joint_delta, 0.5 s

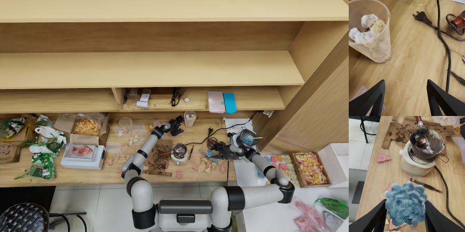R joints -59 74 -79 -94 37 -29 -53, 374 -195 195, 4 80 -60, 99 5 13, 44. L joints -31 18 -33 -83 9 32 -43, 588 -15 130, 32 -69 -64, -91 -42 -1, 50. Camera -114 45 1346, 55 -1 -83, 0 -100 1

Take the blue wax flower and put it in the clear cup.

R446436469513486450484494 L500500500500500500500499
